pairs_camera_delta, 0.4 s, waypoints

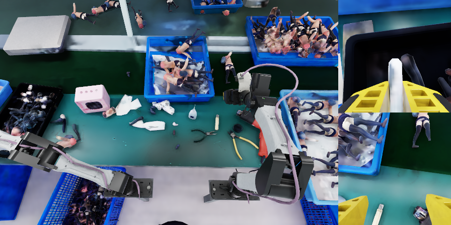R 297 -85 852, -11 -26 96, 99 -14 8, 68. L -807 139 877, -65 17 74, 29 -85 45, 14. Camera 890, -1 -47 -88

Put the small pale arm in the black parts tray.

L: position x=+0 y=-1 z=-2 rotation rx=+0.0 ry=-0.3 rz=+0.3 grip=-14
